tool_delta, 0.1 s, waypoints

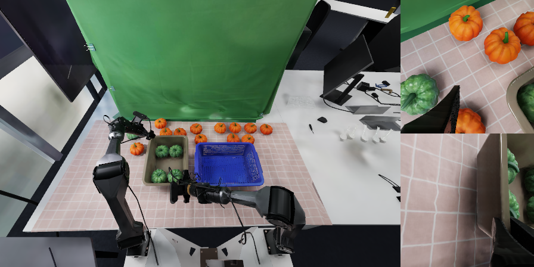R -85 766 291, -52 74 43, -5 -53 85, 12. L -293 721 577, 25 84 49, 89 0 -47, 97. Camera 852, 2 78 62, 100 -3 0

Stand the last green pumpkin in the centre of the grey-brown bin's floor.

R501500501500500500494 L492444502506496488501
